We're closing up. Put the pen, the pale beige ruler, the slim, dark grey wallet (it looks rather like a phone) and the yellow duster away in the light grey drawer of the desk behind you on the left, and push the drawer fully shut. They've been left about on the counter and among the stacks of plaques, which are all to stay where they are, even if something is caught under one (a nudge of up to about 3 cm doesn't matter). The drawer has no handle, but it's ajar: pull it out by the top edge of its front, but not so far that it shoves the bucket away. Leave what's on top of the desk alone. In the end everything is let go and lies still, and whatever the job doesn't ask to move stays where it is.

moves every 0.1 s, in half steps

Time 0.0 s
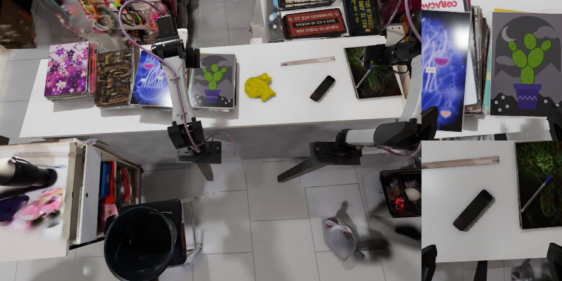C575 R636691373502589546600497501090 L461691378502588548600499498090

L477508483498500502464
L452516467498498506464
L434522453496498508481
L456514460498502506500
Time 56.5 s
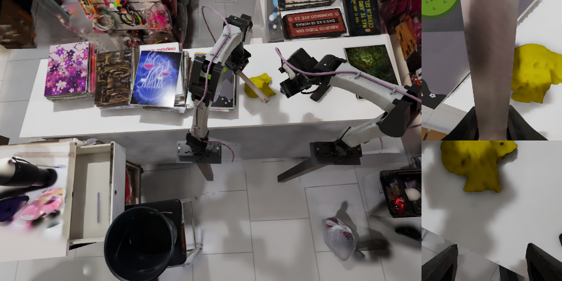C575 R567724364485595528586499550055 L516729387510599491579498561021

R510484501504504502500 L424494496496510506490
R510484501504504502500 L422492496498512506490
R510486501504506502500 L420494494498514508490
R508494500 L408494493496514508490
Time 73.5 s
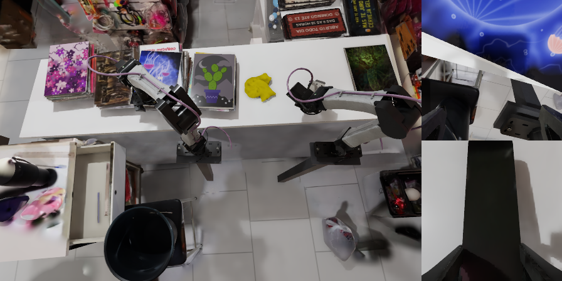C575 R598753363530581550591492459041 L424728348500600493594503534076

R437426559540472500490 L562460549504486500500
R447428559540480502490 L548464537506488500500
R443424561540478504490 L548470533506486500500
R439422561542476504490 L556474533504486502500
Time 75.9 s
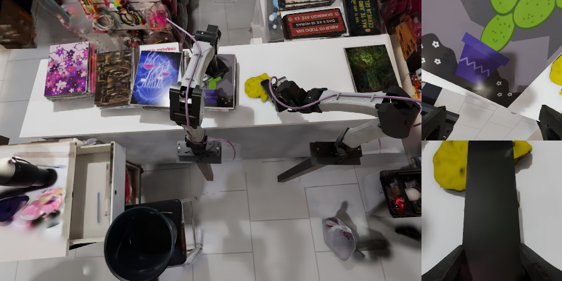C575 R560746363476583551590500543041 L490722373506600499585495552076

R415412560537478518490 L578488536508486500500
R423412560537486518490 L562490531508488500500
R423412560537484518490 L560490531508486500500
R423412560537484518490 L564488533508486500500
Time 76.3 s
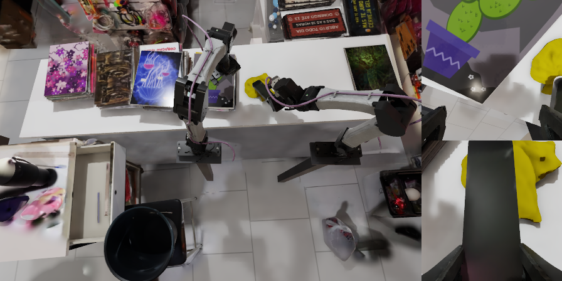C575 R553745363468583546583502555041 L501722375507600501583494555076

R415412560537480518490 L578488538508486500500
R427412560537486520490 L562490531508490500500
R441416561539496518490 L561494529506488500500
R457420562537504518490 L565494529506488500500
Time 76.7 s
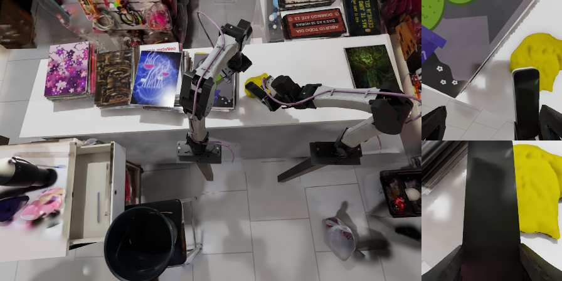C575 R547744362461582541576503565041 L513722379508600502581492557076

R463422564537508518490 L576492534506488500500
R465420566537510518490 L581512528502490504500
R465420566537512518490 L569526522498490506500
R469426564537514516490 L549530517496490506500
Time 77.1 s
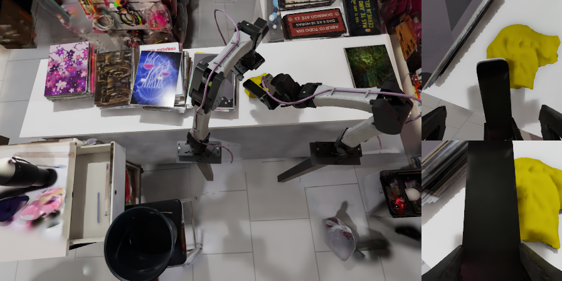C575 R544739364457579544575503566041 L526724381508600501580493560076

R481444555531514512490 L527534511496492506500
R494464542524514507490 L515528511498494504500
R501478528518512503490 L511526511498496504500
R503484520512508503490 L510528509
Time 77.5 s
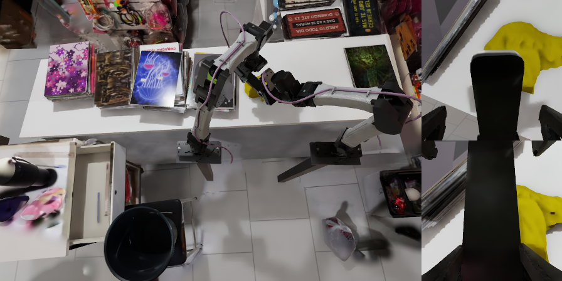C575 R542735369456572553577500563041 L529729382506600498578497563076

R501490512508506500490 L508530506498500504500
R502496504 L506526504
L504526504498500504500
L504528502
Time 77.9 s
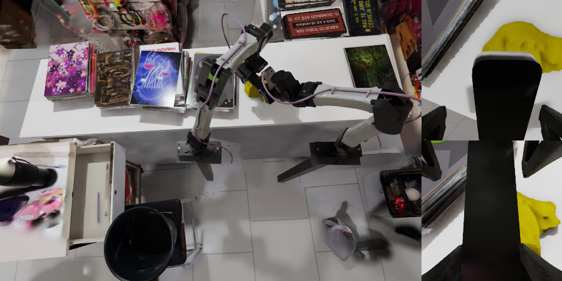C575 R542734371457571557579498562041 L530732382506600497578497563076

L504528502496500504500
L504524502
L502518502
L500514502
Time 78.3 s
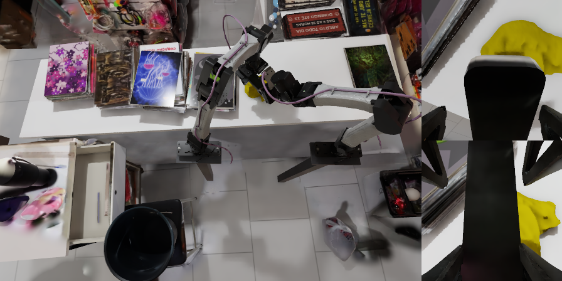C575 R542734371457571557579498562041 L530734382506600495577498563076

L498510502
L498510502
L498510502
L498510502
L498508502
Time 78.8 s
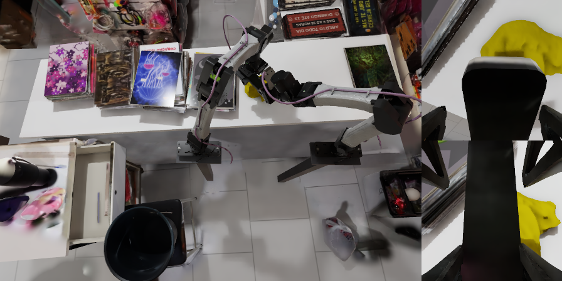C575 R542734371457571557579498562041 L531735382506600495577499563076

L498504500
hold
hold
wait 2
L498500502502502502460
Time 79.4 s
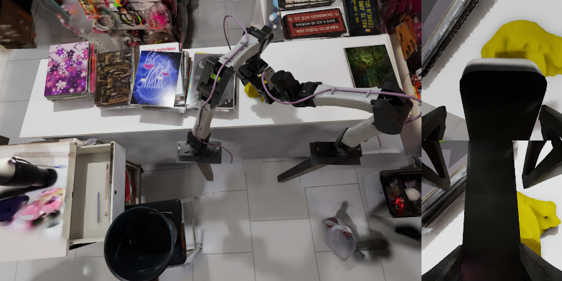C575 R542734371457571556579498562041 L531735382505600495578499563068

L498500502500502502460
L498500500500500502473
R506500504 L496500498500500502489
R504500504 L496500498500500502490
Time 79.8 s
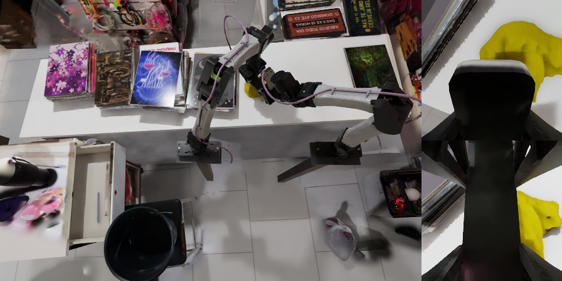C575 R542734370457571555578499563041 L531736382505600495578499563042

R504500504 L496500498500500502490
R504500502 L496500498
R504500502 L496500498
L496500498
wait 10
R502500502500500500532
R502500502500500500532
R500500500500500500521 L502496500
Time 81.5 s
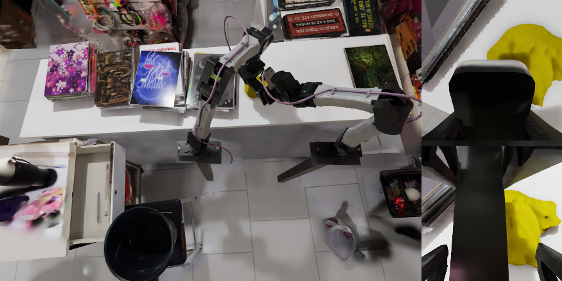C575 R542733370458571557579498562071 L529736381501600494578503563042

R498502498 L512494505500500494490
R496502496 L516492507502500492490
R496502496 L516492507502500492490
R517484487498500502500 L516492507502500492490
R539466478498504502500 L514494509502500492490
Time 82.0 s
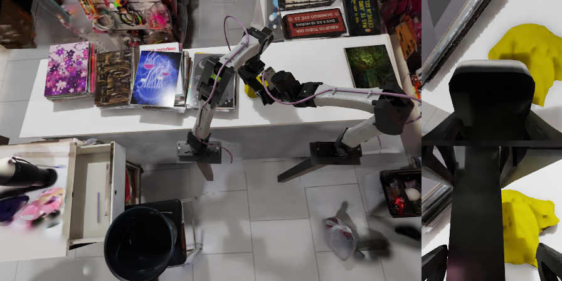C575 R543732370458570557579498562071 L529736381502600494578502563042

R551456473498506502500 L512494509502500494490
R569466478496512498500 L510496507
R585486486492518494500 L506498504
R593504491489522489500
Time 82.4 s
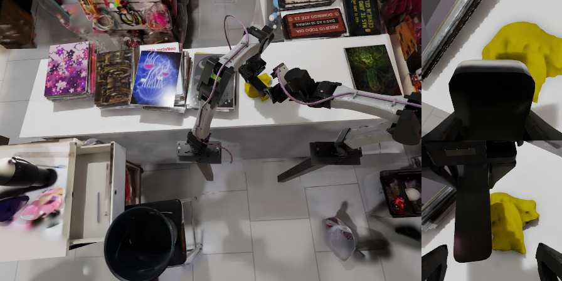C575 R552722367458568560581500558071 L530735382504600495578500563042

R600510497487524487518
R600510501483524487518
R604512503481524487510
R574518498483516489500
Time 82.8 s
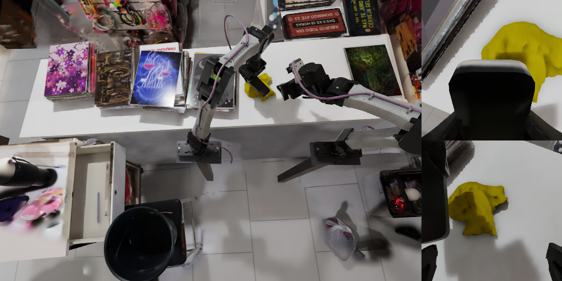C575 R568719369469572562588498547089 L530735382504600495578500563042

R566514493478512491500 L470496494500502502490
R566508493474512491500 L442488489498506502490
R580500500472514491500 L415480482498508504490
R560492499478510493500 L425474484500506502490
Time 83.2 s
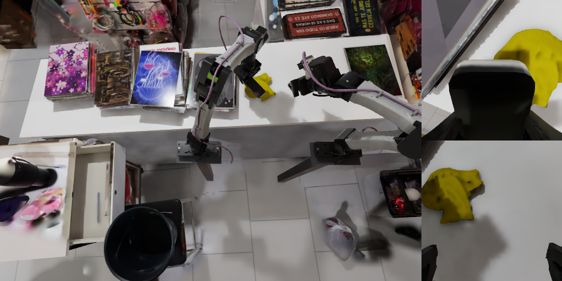C575 R580720371478579557593498538089 L524735382504600493578501562042

R558492493478506493500 L423466480502508502490
R563496491474504491500 L419468476502510504490
R574494496470508490500 L405472469498512506490
R558494495474506493500 L417476474498510506490
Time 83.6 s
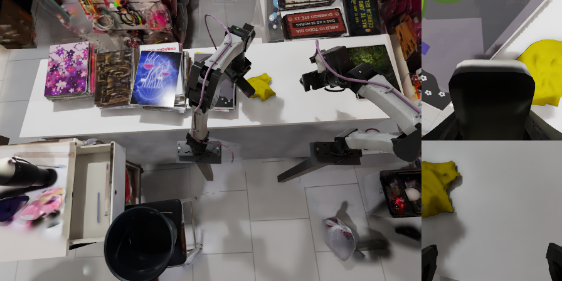C575 R592717372486584552595498530089 L513731380504600494580500560042

R527504489480498495500 L417476474498510506490
R503516484484492497500 L413478469498512508490
R495516486488492497500 L402478467498512508490
R492512492490494499500 L417480470498510508490
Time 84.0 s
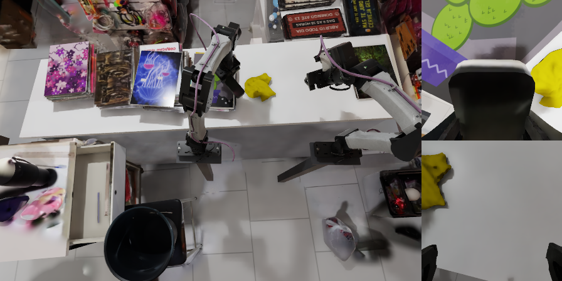C575 R595717371488587548595497530089 L501728379503600495581500558042

R492510494492496500500 L417480470498512508490
R492510498494498500500 L416484468496514508490
R494506498 L402486463496514508490
R496500500 L418488466496512508490
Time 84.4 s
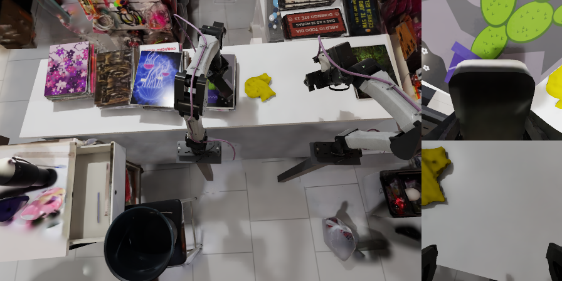C575 R595718371488588545595497531089 L489726377502600494583501556042

R496498500 L420488464496514508490
L420490466496514508490
L406490463496514508490
L420490466495512510490
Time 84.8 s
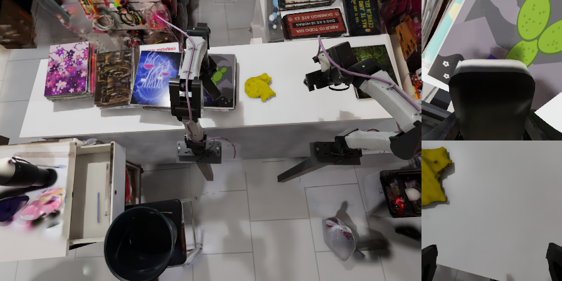C575 R594718371487588545595497531089 L479725376501600494584502554042

L424490464496514508490
L422492462496516508490
L410494459494514508490
L424494462494512508490
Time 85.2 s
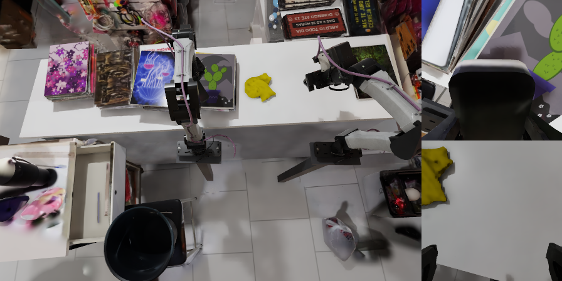C575 R594718371487588545595497532089 L465723373499600494586504551042

L428494460494514508490
L426496456494516506490
L412494451496516506490
L430494456496514508490
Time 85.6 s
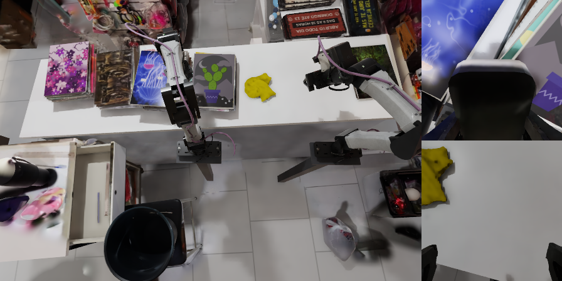C575 R594718371487588545595497532089 L452723370497600494587505549042

L434496455494516508490
L434498451494516506490
L421500444494516506490
L436500451494512506490
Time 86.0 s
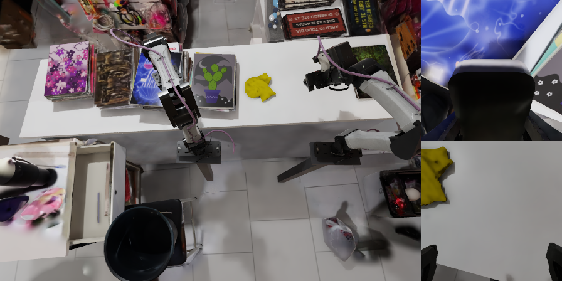C575 R594718371487588545595497532089 L441723365496600493589507546042

L442502451496516506490
L441506447496516506490
L429510440498516506490
L442506451498514508490
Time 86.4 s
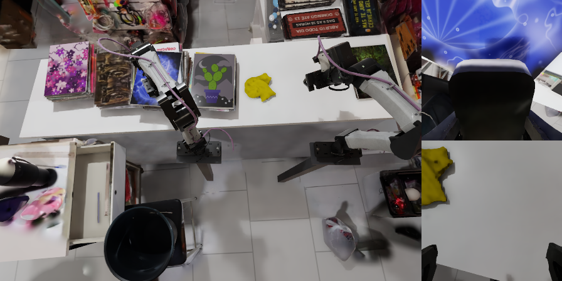C575 R594718371487588545595498531089 L431724358495599491590508543042

L444512455500516508490
L442516451500516508490
L433522442498516508490
L446516453498512508490
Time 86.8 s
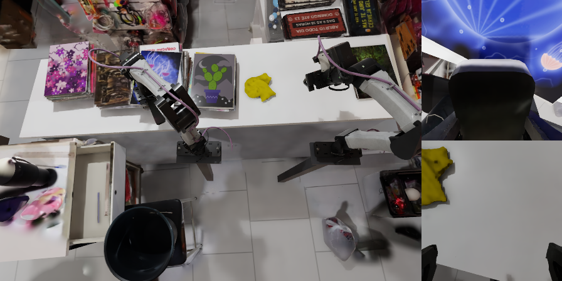C575 R594718371487588545595498531089 L422727351493599491591510539042

L446516457498516508490
L442520453500516508490
L433528442498514508490
L446526453498512506490
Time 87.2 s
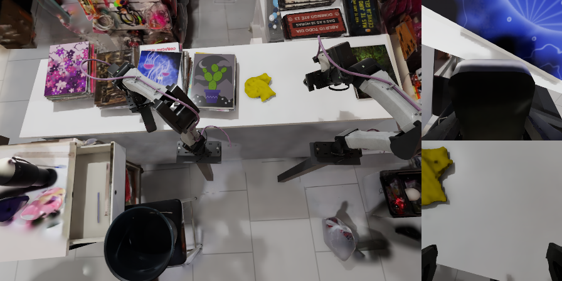C575 R594718371487588545595498531089 L413729343491599492592512537042

L446526457496516506490
L442530457496516504490
L433538444496514504490
L448532453496512504490
